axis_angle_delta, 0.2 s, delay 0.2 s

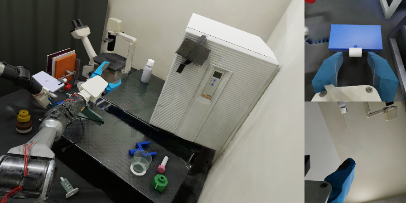R 426 -174 395, 99 4 13, -8 95 32, 60. L 460 104 48, 61 -13 -78, -19 -98 1, 51. Camera -253 -536 786, 83 21 -51, 40 -87 29

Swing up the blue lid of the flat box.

right position: 0.0 0.0 0.0; rotation: -0.89 0.40 0.19 0.1; gripper: 6.1
left position: 1.2 -0.4 -0.2; rotation: -0.15 -0.93 -0.33 1.1; gripper: 5.1
